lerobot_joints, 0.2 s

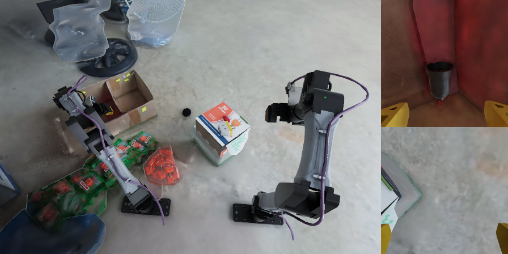R joints -13 78 97 -82 -6 -10, 280 -277 304, 47 0 -88, -2 -100 -1, 93. L joints 45 130 114 -71 30 8, 380 493 97, 39 -32 -86, 49 -72 49, 64. Camera -180 36 894, 56 4 -83, 7 -100 0
{"right_j1.pos": -12.8, "right_j2.pos": 77.9, "right_j3.pos": 97.5, "right_j4.pos": -82.4, "right_j5.pos": -5.9, "right_j6.pos": -10.1, "right_grip.pos": 100, "left_j1.pos": 45.3, "left_j2.pos": 130.0, "left_j3.pos": 114.4, "left_j4.pos": -70.8, "left_j5.pos": 30.2, "left_j6.pos": 7.6, "left_grip.pos": 68}

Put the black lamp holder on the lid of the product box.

{"right_j1.pos": -12.8, "right_j2.pos": 77.9, "right_j3.pos": 97.5, "right_j4.pos": -82.4, "right_j5.pos": -5.9, "right_j6.pos": -10.1, "right_grip.pos": 100, "left_j1.pos": 44.8, "left_j2.pos": 131.7, "left_j3.pos": 113.0, "left_j4.pos": -70.6, "left_j5.pos": 29.9, "left_j6.pos": 7.1, "left_grip.pos": 63}
